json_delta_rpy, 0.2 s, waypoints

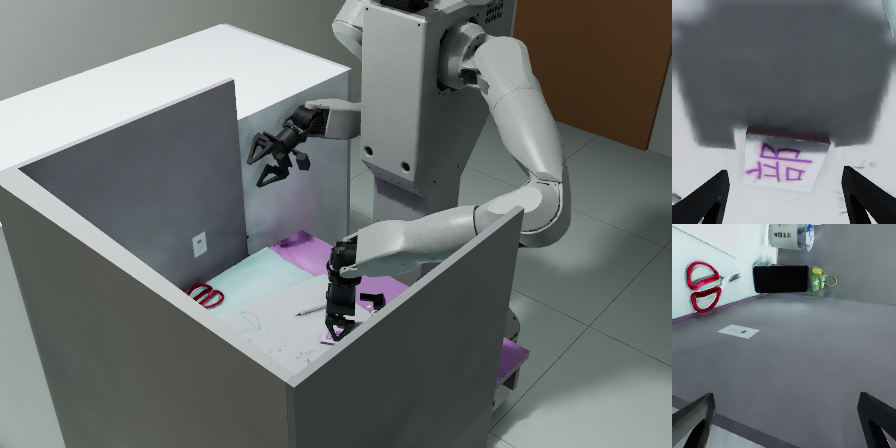R 362 -244 271, 93 2 -38, 37 4 93, 89. L 465 135 41, 7 -8 -99, 76 65 0, 69. Camera 1501 1095 1305, -60 -56 -56, -68 73 0

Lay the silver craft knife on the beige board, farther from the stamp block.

{"right": {"position": {"x": 0.0, "y": 0.1, "z": 0.0}}, "left": {"position": {"x": -14.0, "y": -26.0, "z": 8.7}, "rotation": {"roll": 1.0, "pitch": 1.8, "yaw": 8.4}, "grip": 0.55}}
